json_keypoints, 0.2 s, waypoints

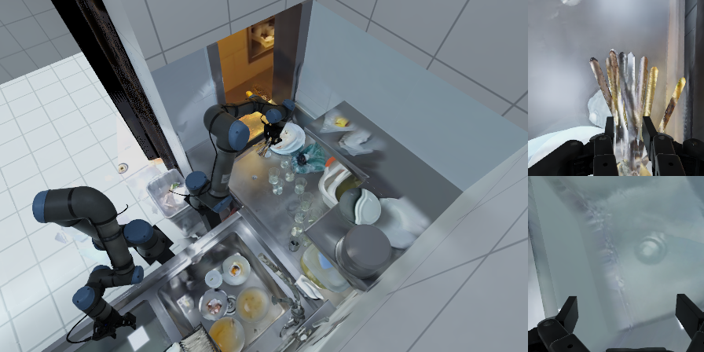R 263 -515 428, 45 -10 -89, -44 -89 -12, 88. L 70 695 454, -13 -41 -90, -99 3 13, 28. Camera 755 -151 1900, -33 39 -86, 75 66 1
{"right": {"points": [208.7, -502.9, 534.4, 286.6, -467.3, 434.7, 239.5, -563.1, 421.6]}, "left": {"points": [85.2, 743.4, 562.5, 46.0, 695.3, 457.0, 93.7, 693.8, 450.9]}}

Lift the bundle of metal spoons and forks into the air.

{"right": {"points": [208.6, -502.7, 534.3, 286.5, -467.2, 434.5, 239.4, -563.0, 421.5]}, "left": {"points": [85.2, 743.1, 565.8, 59.7, 694.7, 458.5, 80.0, 694.0, 455.9]}}
